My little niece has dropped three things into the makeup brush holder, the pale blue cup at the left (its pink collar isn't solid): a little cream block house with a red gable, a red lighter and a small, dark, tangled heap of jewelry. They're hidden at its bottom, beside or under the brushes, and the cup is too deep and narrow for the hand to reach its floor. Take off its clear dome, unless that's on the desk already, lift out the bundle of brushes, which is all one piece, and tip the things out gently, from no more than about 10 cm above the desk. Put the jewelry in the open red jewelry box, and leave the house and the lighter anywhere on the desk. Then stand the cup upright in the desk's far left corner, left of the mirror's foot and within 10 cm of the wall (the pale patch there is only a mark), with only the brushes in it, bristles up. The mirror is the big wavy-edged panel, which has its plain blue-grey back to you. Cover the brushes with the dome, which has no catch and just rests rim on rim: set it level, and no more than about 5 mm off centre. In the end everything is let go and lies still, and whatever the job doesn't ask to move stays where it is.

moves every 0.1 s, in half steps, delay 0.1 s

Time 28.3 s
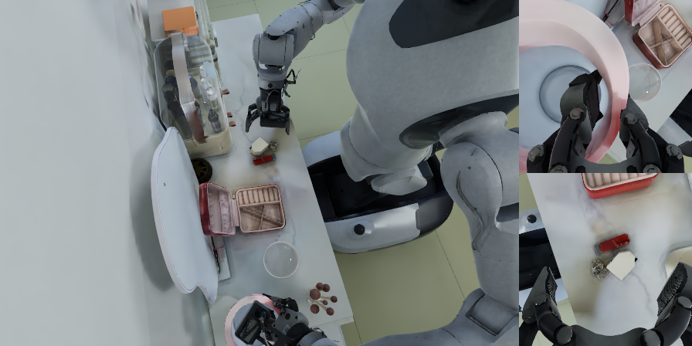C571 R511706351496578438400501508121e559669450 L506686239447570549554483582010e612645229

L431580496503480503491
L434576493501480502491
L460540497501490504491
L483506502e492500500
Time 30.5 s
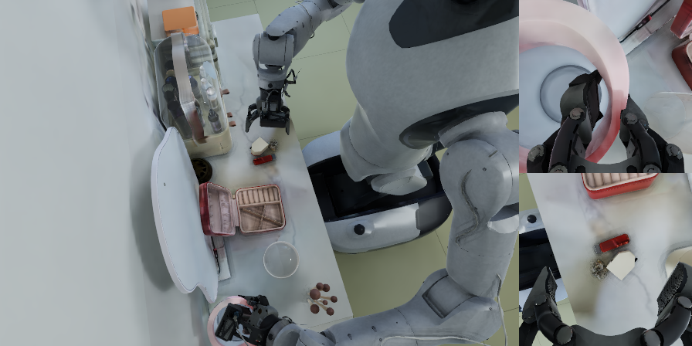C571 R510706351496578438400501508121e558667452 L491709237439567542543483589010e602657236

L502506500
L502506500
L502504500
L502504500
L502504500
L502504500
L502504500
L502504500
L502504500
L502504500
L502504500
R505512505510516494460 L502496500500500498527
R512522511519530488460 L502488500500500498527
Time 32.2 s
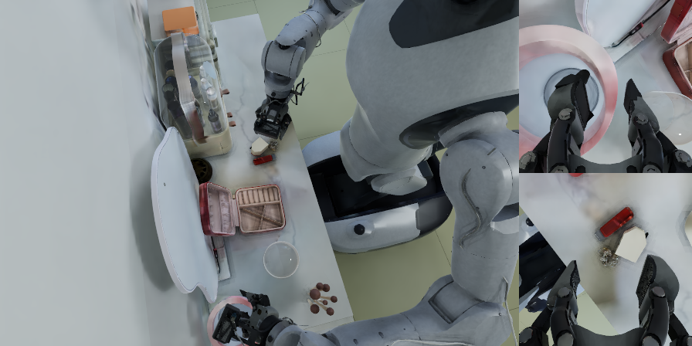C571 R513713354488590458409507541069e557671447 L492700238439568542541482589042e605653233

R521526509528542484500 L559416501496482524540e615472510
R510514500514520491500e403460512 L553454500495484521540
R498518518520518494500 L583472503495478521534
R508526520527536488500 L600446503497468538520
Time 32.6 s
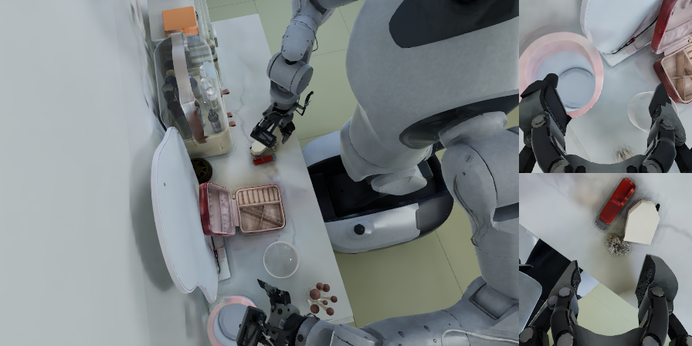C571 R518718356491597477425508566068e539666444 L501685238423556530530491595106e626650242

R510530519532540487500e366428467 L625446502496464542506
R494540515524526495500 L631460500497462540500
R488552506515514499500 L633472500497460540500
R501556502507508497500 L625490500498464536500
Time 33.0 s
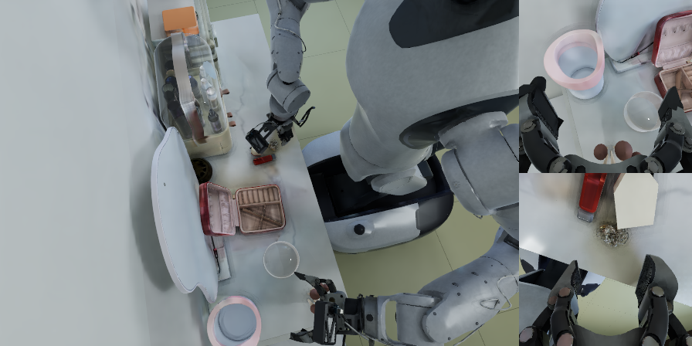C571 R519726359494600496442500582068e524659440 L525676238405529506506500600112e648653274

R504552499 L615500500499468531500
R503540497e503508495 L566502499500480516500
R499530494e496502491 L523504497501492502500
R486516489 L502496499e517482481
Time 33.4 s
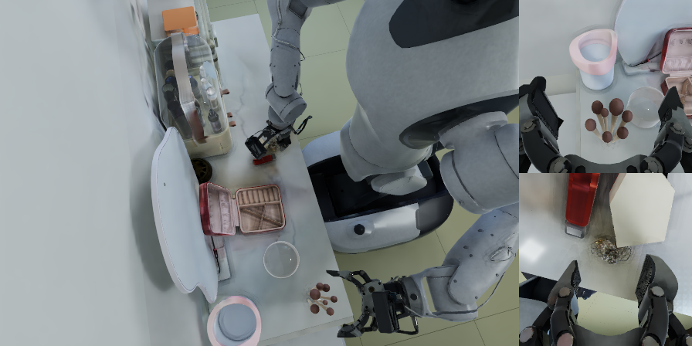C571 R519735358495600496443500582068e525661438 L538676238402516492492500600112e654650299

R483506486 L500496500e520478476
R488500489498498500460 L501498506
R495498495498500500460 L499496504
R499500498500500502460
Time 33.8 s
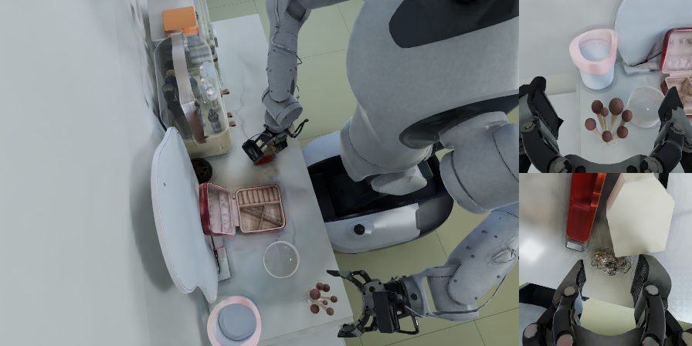C571 R517736356495600496443501582042e524661436 L539676238402516492492500600112e656648298

R500500500500500500460
R502500499500500500460
R500500498500500500460
hold
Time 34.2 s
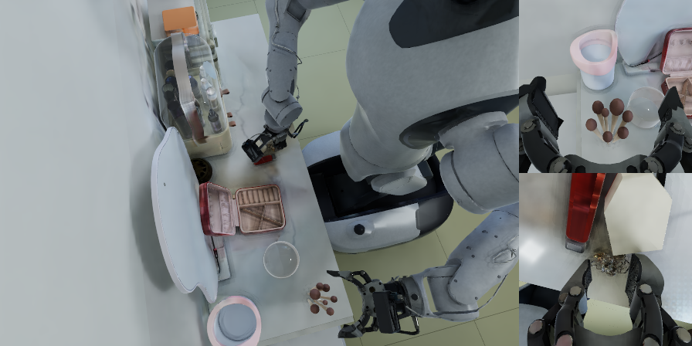C571 R517736356495600496443500582041e524661436 L539676238402516492492500600112e656648297

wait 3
R500466500
R500430500
R491408488497496503490
R489408479495492503490
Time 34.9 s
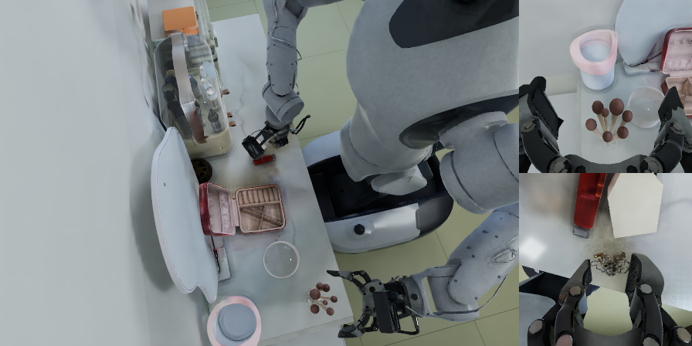C571 R517727356496600497443500582041e521659436 L538676238402516492492500600112e656648297

R479438440490476506490
R465468405488462509490
R469492386486458509490
R468500382484458509490e469492423
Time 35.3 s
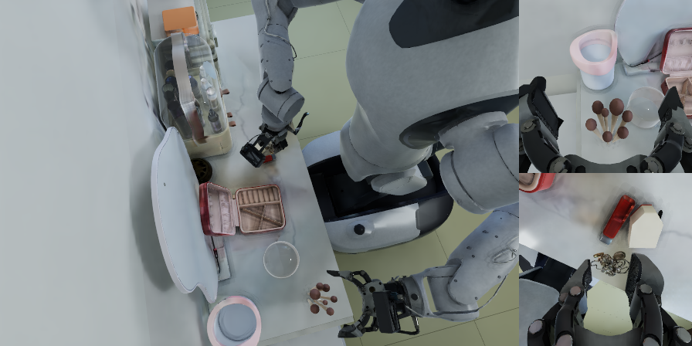C571 R512717341493599488425503566041e512653426 L538676238402516492492500600112e656648297

R468504382484458507490e469484421
R463504387486458509490
R467504386486458509490
R472504385486458507490
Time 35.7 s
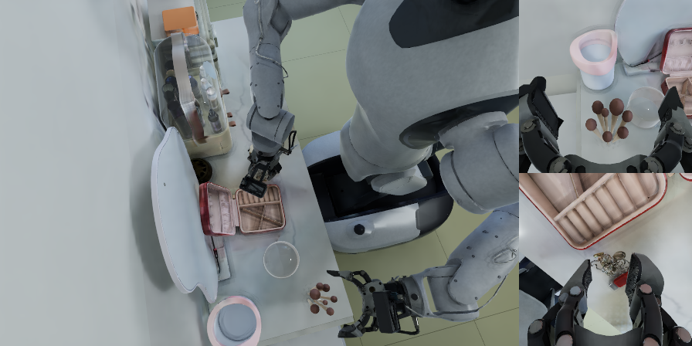C571 R506719318494597475408505538041e508652411 L538676238402516492492500600112e656648297

R472504385486458507490
R470504384486460507490
R471504395488464507490
R475502404488466507490
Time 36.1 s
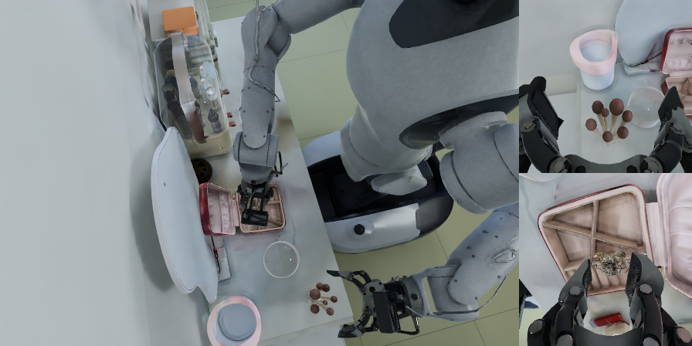C571 R501720298499594465401503511041e508651397 L538676238402516492492500600112e656648297

R484500445493482504490
R492498482
hold
hold
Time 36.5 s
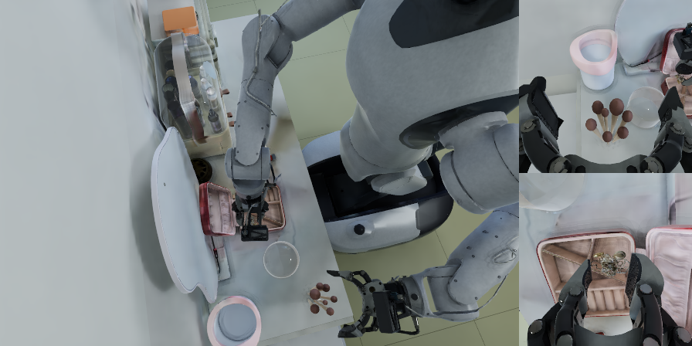C571 R498721289501592461400501500041e509650389 L538676238402516492492500600112e656648297

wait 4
R498516500
R496532499
R498542501
R501542502
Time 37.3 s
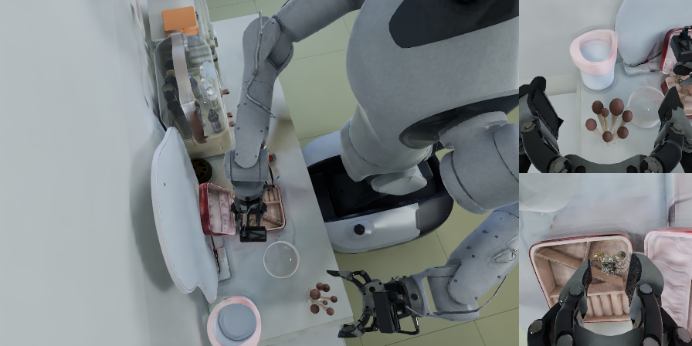C571 R497724288500592461400500500041e509650388 L538676238402516492492500600112e656648297

R504526501
R504510501
hold
hold
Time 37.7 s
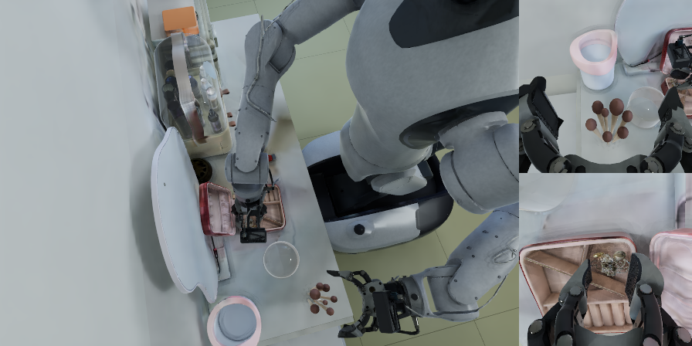C571 R497728288500592461400501500041e510651387 L538676238402516492492500600112e656648297

hold
R502502500500500500514 L492528498500500500494
R502502500500500500509 L482558496500500500494
R500500500500500500507 L487576495
L494576499
R504472501 L498566500e490514483
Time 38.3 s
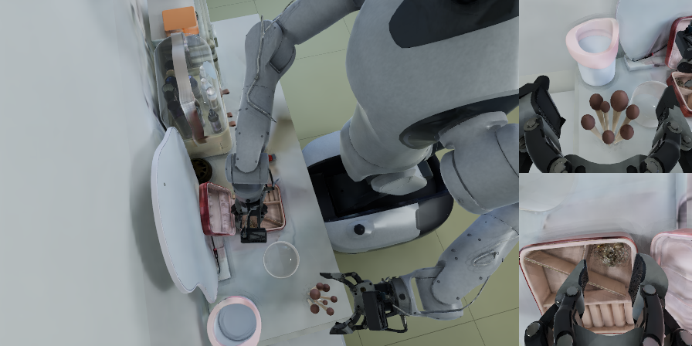C571 R498728288500592461400501500050e510651388 L537689237402516492492501600106e653652295

R510446502 L498554500e494510480
R514432518494500501500 L500532500500502500460
R519436535488500499500 L500512500502500500460
R526454572480500499500 L498500500500500500460
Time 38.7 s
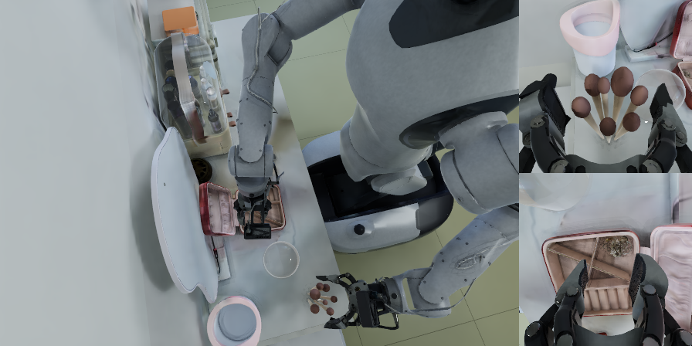C571 R501718290501591459400501500050e508650394 L537695237402516492492500600085e652654293

R533464596471500499500 L498502501500500500460
R537476613469500499500e537528675 L498502501500500500460
R537474615467502499500e556520673 L498502500500500500460
R541476614468502497500
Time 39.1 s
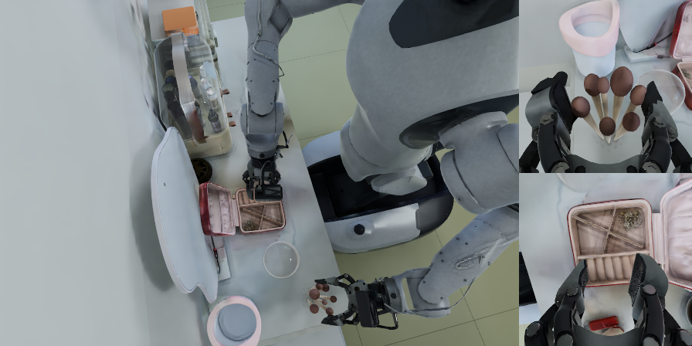C571 R507710307501580440400500499050e511653422 L536695238402516493493500600076e652654293

R541476616470502497500
R539476616472502498500
R538478618472502498500 Le506494491
R534480609476502498500e589434611 Le506494491
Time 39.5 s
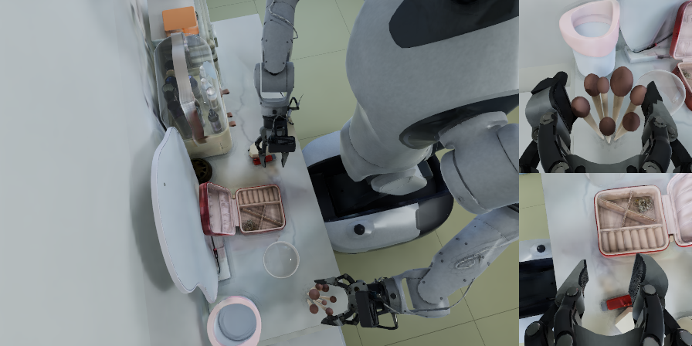C571 R516703327502562422400501498050e525648451 L536695237402515492492500600076e652654293

R532486600480502499500e580430588
R519494558488502499500
R506506526
R503502503
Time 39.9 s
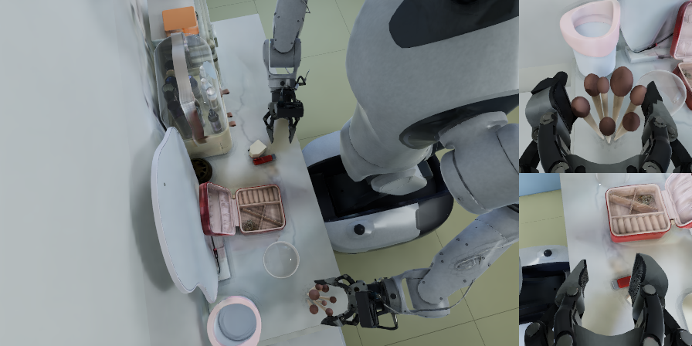C571 R521700342501552414400501499050e537637467 L536695237402515492492500600076e652654292

hold
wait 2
L490466498
L481434495
L452402487
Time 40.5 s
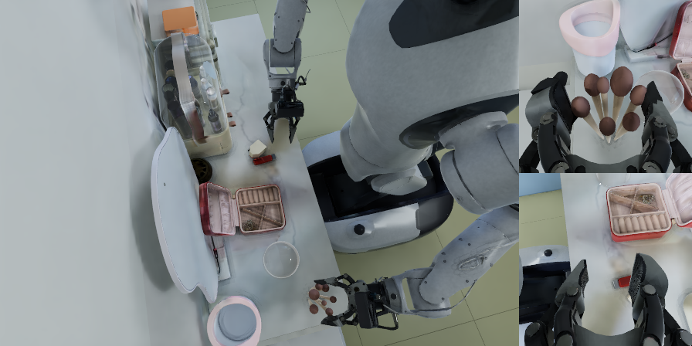C571 R521701342502552414400501499050e537637467 L535691237402517492492499600076e652654291

L429396479
L417386479497502505490
L418384481497502505490
L414390480495502505490
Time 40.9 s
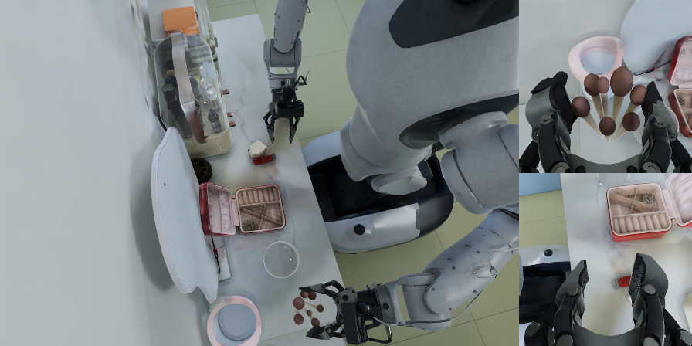C571 R521701342502552414400501499050e537637467 L521673233402518492491498600076e648657281

L410394479494502507490
L399412476496502507490
L389432476497502505490
L381460474
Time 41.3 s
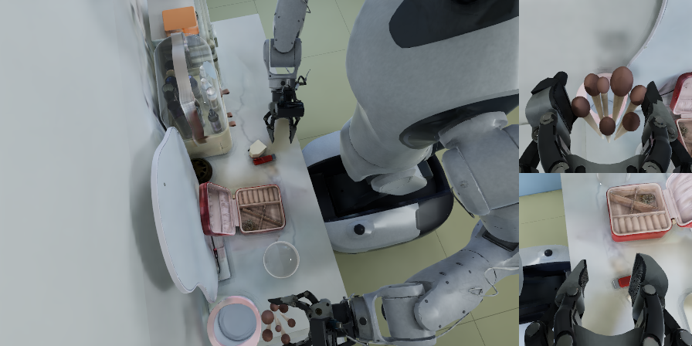C571 R521701342502552414400501499050e537637467 L504659228402517492491500600076e637663266

L379476472
L414528480e420522471
L447566490e455522506
L478594497
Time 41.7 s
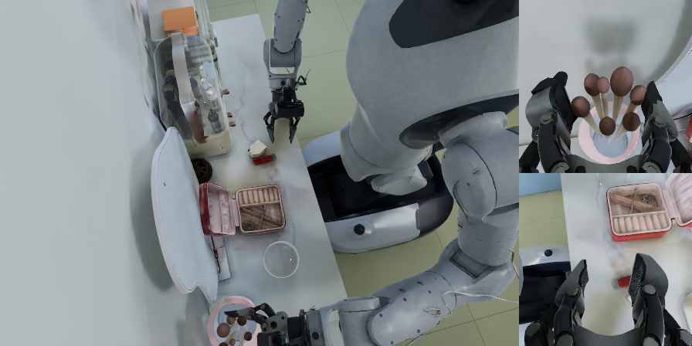C571 R521701342502552414400501499050e537637467 L484664223402516492492501600076e620667255

L492594500
L500594502
L500590502
L500550502
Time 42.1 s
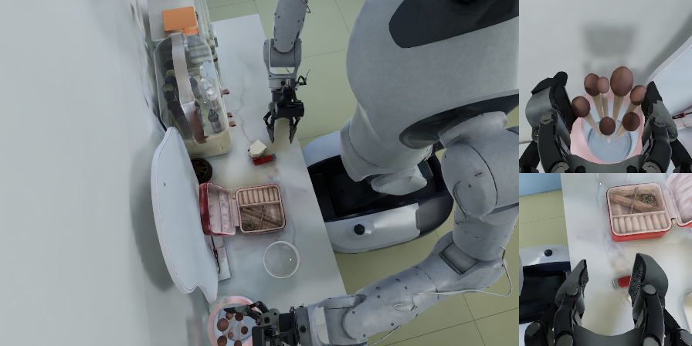C571 R521701342502552414400501499050e537637467 L483681223402516492492501600076e619669258

L498510501
L496488499
L496488499
L496488499
L496488499
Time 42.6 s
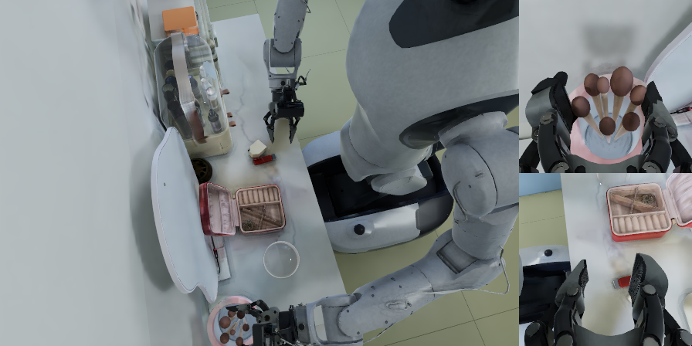C571 R521701342502552414400501499050e537637467 L483687223402517492492500600076e619670259

L496490499
L498492500
L500496500
hold
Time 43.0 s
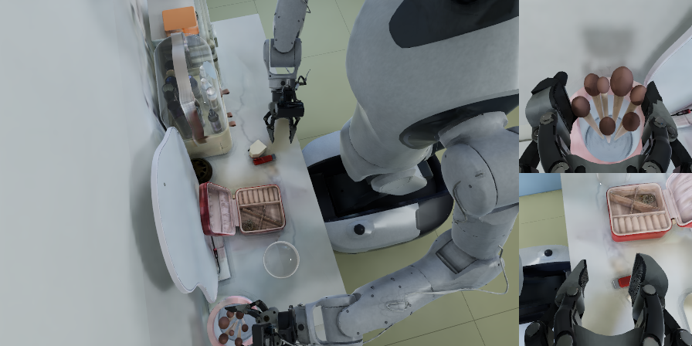C571 R521701342502552414400501499050e537637467 L483685223402516492492501600076e618670259

hold
hold
L500516500
L500532500
L500538500
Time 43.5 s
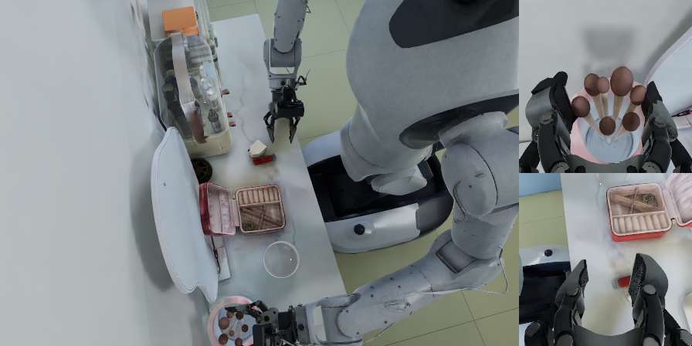C571 R521701342502552414400501499050e537637467 L483687223401515492492501600076e618670260

L498530501
L498516501
L500508502
hold
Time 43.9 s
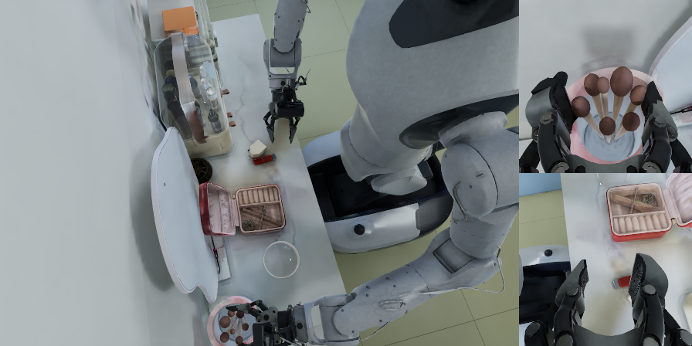C571 R521701342502552414400501499050e537637467 L483691223402515492492500600076e618671260

hold
hold
L506502501500500500531
L510502502500500500531
L536500504500500500527
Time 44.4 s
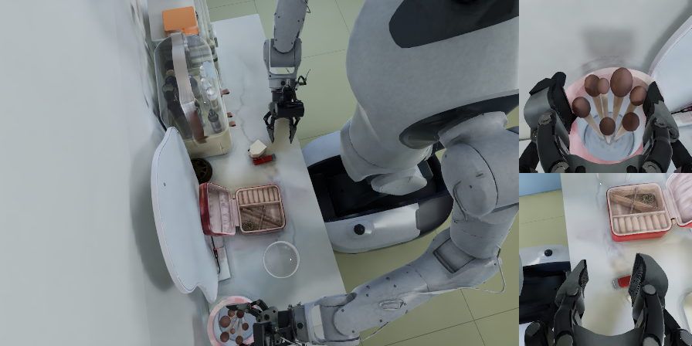C571 R521701342502552414400501499050e537637467 L483691223401515492492500600088e619670260

L556498507500500498509
L585500507500500498516
L601498509500500498515
L612516520501500496510
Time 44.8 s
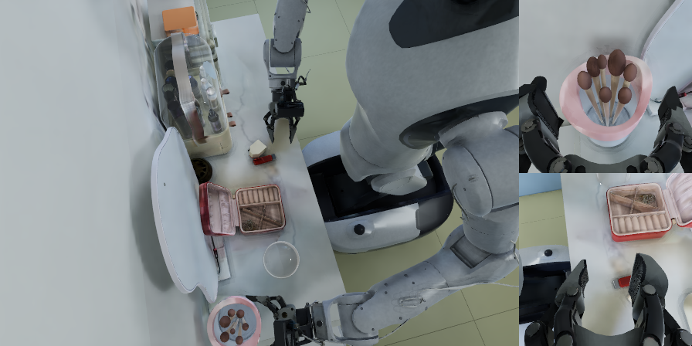C571 R521701342502552414400501499050e537637467 L498690225401515493493500600119e631666265

L615526535499502494500
L597554560501504488500
L576570577501508486500
L567576590503510486500
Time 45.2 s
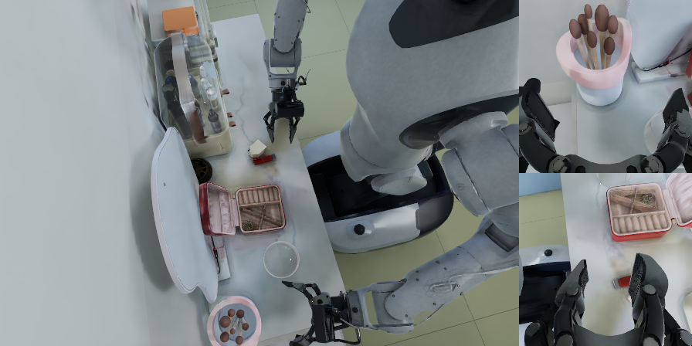C571 R521701342502552414400501499050e537637467 L516696233402519495495501600120e645659273

L567576590503508486500e538472550
L567576590503508486500e534472549
L567576590503510486500
L563572582501508488500
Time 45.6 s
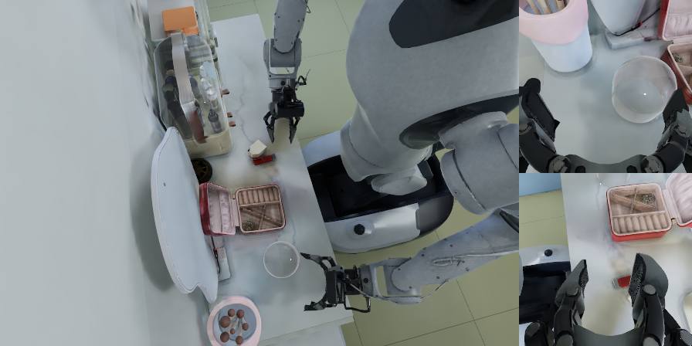C571 R521701342502552414400501499050e537637467 L530712254404528503504501600120e652653282

L558566575501506488500
L535540545504504493500
L515516514
L504502501
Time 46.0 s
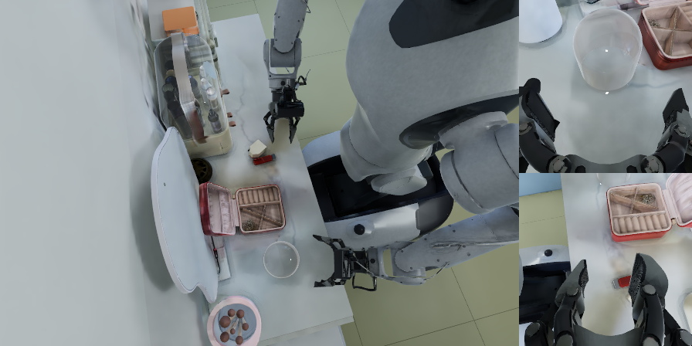C571 R521701342502552414400501499050e537637467 L537720263405532506506500600120e655650285

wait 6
L469512499
L438522500
L422520500
L428520502
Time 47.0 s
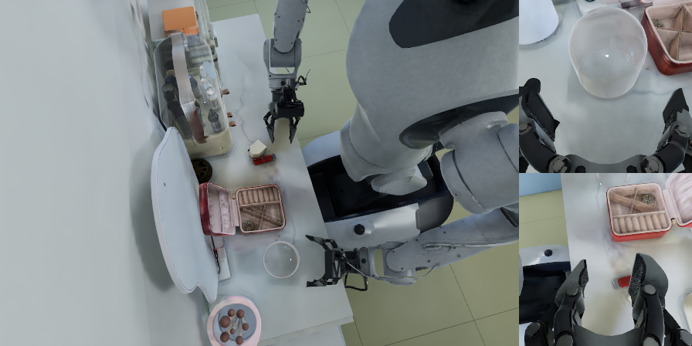C571 R521701342502552414400501499050e537637467 L529724263406533506506499600120e650656284

L438518502
L446516502
L454514502
L458514503
